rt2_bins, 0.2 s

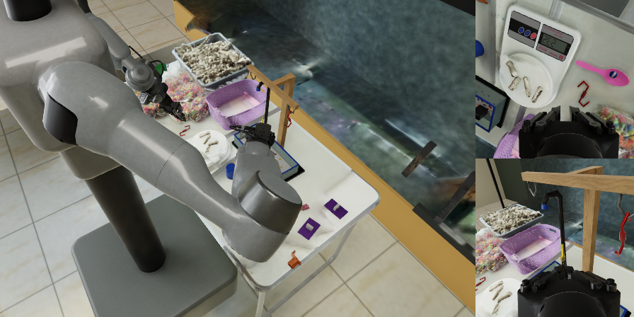R 495 -85 247, 57 66 -49, 73 -68 -8, 4. L 346 244 103, 41 -7 -91, -43 87 -26, 18. Camera -15 -706 1059, 35 53 -77, 83 -55 0

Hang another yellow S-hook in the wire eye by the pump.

0 129 160 136 132 134 84 255 137 118 149 100 151 154 202
